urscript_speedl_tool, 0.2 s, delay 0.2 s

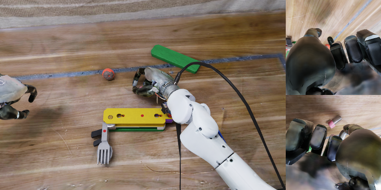R -34 847 628, -69 71 17, -25 0 -97, 0, tips -3 -155 236, -5 -159 236, 5 -144 145, 30 -140 147, 46 -147 132. L -321 744 482, 4 98 21, 17 -22 96, 23, tips -45 148 232, -43 180 231, -22 150 141, 1 149 140, 15 160 128. Camera 881, 0 82 57, 100 0 0

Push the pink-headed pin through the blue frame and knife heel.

speedl(in_tool([0.009, 0.003, 0.007, 0.00, 0.00, 0.00]), a=5) # right
rq_move(255) # right
set_thumb([0.000, 0.000, 0.000]) # right
set_index([0.000, 0.000, 0.000]) # right
set_middle([0.000, 0.000, 0.000]) # right
set_ring([0.000, 0.000, 0.000]) # right
set_little([0.000, 0.000, 0.000]) # right
speedl(in_tool([0.000, 0.000, 0.000, 0.00, 0.00, 0.00]), a=5) # left
rq_move(190) # left
set_thumb([0.000, 0.000, 0.000]) # left
set_index([0.000, 0.000, 0.000]) # left
set_middle([0.000, 0.000, 0.000]) # left
set_ring([0.000, 0.000, 0.000]) # left
set_little([0.000, 0.000, 0.000]) # left
